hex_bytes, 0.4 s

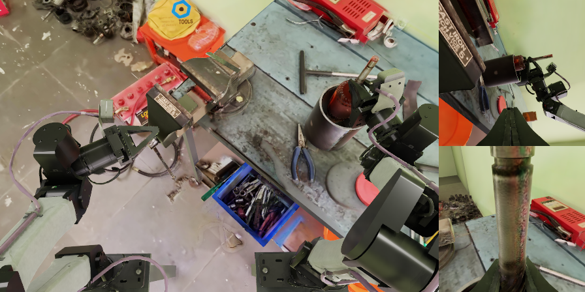R 300 608 381, -30 14 94, 95 -2 30, 15. L -147 607 265, 86 13 50, 24 -96 -16, 0. Camera 816, -1 93 36, 100 1 0

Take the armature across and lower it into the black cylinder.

6AE7A180A83069D94FFEB800800800800800800FFF
